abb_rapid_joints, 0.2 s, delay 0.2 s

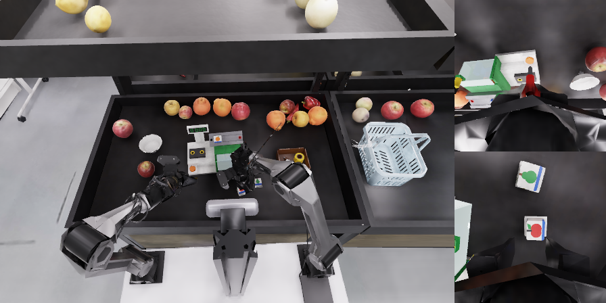R joints 37 127 -83 0 52 -72, 326 -52 77, 1 0 -100, -95 -32 -1, 42. L joints -32 80 -36 43 22 -61, 304 180 205, 62 -7 -78, 10 100 -2, 12. Camera -160 -4 1084, 54 0 -84, -3 -100 -2
T_ROB_R: MoveAbsJ [36.9,126.6,-83.2,0.3,52.2,-71.9], vmax, fine, tool0;
T_ROB_R: g_MoveTo 42.0;
T_ROB_L: MoveAbsJ [-31.5,80.3,-36.3,42.7,22.0,-61.4], vmax, fine, tool0;
T_ROB_L: g_MoveTo 12.4;

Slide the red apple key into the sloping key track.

T_ROB_R: MoveAbsJ [37.1,128.1,-82.5,0.4,52.0,-71.9], vmax, fine, tool0;
T_ROB_R: g_MoveTo 42.9;
T_ROB_L: g_MoveTo 0.0;
